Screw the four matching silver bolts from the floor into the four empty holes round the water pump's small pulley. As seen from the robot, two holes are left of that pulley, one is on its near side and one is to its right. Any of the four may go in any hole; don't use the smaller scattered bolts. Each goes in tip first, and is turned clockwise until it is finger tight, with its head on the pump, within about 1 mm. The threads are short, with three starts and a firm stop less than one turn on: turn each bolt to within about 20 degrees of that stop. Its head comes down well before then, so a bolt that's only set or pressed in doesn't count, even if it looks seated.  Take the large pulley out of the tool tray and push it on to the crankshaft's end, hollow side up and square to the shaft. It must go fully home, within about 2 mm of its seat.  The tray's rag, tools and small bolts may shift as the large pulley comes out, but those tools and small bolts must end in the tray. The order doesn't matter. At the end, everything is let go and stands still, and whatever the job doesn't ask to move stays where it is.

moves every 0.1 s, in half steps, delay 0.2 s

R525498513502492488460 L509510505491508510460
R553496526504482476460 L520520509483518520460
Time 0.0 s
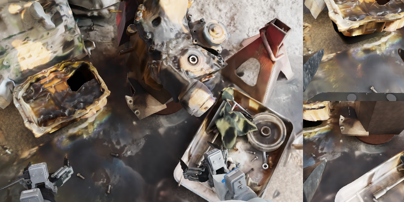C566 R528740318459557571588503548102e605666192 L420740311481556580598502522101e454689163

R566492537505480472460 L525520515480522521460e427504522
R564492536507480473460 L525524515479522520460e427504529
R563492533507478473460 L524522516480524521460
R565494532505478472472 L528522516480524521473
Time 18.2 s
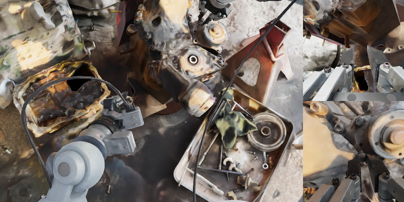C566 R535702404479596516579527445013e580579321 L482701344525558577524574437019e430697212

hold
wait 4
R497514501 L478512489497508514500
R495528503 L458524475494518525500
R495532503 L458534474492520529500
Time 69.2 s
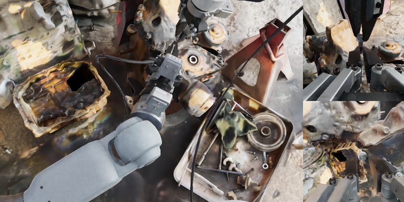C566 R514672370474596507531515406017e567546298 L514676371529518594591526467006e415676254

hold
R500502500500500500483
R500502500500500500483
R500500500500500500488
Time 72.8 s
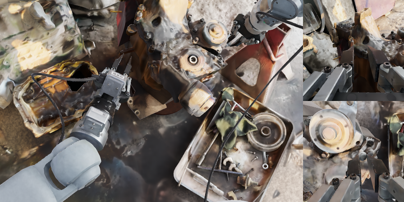C566 R555704387475595519575531442013e587566311 L483675360529518594591527467019e390664232

R497514503e475502511
R499514502501496496490
R500516500501496498490
R499512504
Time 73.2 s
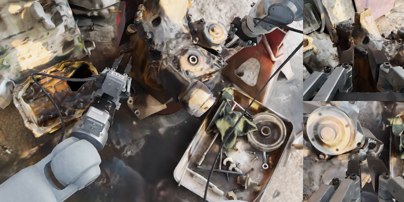C566 R554708387475595520577532445013e584568313 L483675360529518594591527467019e390664232

R499506504
Re487496502
Re487496502
hold
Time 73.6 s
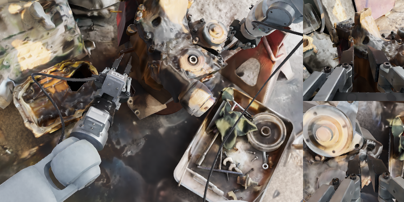C566 R554710387475595520578532446013e583569314 L483675360529518594591527467019e390664232

hold
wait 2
R497512501
R495524503
R492528504
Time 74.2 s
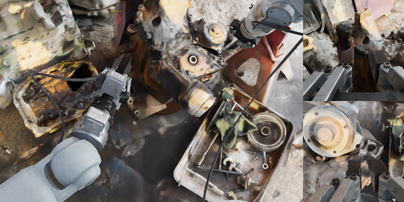C566 R554710388475595520578532446013e582569315 L483675360529518594591527467019e390664232

R492524506e473514516
R491520508e470510515
R499518504
R501512503
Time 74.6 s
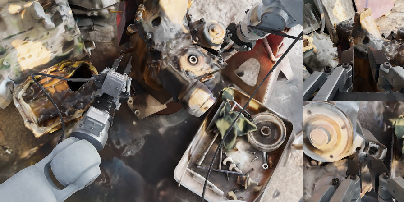C566 R553715388475595520578532446013e579572318 L483675360529518594591527467019e390664232

R499510504
R496512505
R497510503e481504506
R499508502e479502506
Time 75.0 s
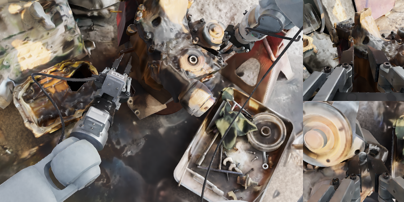C566 R552718389475595520578532446013e577574319 L483675360529518594591527467019e390664232

R499506502
R499504502491536508490
R500502500482572515490
R500502500480582516490
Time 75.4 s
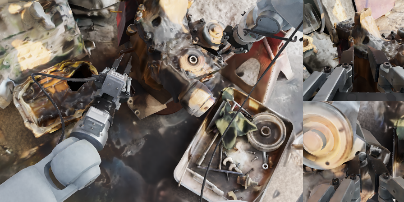C566 R552719389475595520574532441013e575574320 L483675360529518594591527467019e390664232

R499504502479584518490
R499504502479584518490
R499506502480582516490
R499504502480584516490
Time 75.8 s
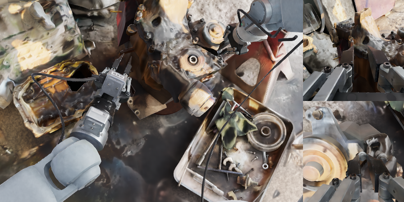C566 R552719389475595520522526406013e580576320 L483675360529518594591527467019e390664232

R499502502479584518490
R499500502479582518490
R499500502479582518490
R499500502479584518490
